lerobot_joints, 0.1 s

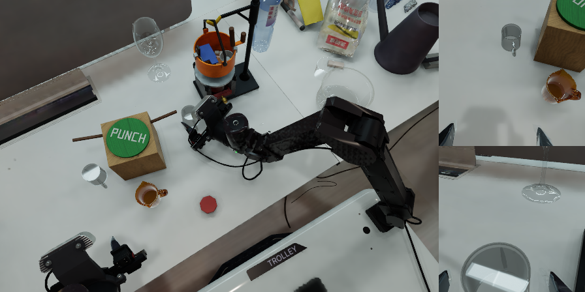R joints 36 130 66 53 13 0, 490 4 41, 89 38 -26, 39 -92 0, 66. L joints 3 37 47 -47 2 0, 236 319 207, 77 3 -64, 4 -100 0, 59. Camera 117 126 771, 32 -18 -93, -48 -87 1
{"right_j1.pos": 35.5, "right_j2.pos": 130.4, "right_j3.pos": 66.0, "right_j4.pos": 53.0, "right_j5.pos": 13.2, "right_j6.pos": -0.1, "right_grip.pos": 77, "left_j1.pos": 2.8, "left_j2.pos": 37.5, "left_j3.pos": 46.9, "left_j4.pos": -47.4, "left_j5.pos": 2.0, "left_j6.pos": 0.1, "left_grip.pos": 69}

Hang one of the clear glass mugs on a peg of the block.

{"right_j1.pos": 35.2, "right_j2.pos": 131.2, "right_j3.pos": 67.6, "right_j4.pos": 52.4, "right_j5.pos": 12.9, "right_j6.pos": -0.2, "right_grip.pos": 74, "left_j1.pos": 2.8, "left_j2.pos": 37.5, "left_j3.pos": 46.9, "left_j4.pos": -47.4, "left_j5.pos": 2.0, "left_j6.pos": 0.1, "left_grip.pos": 70}
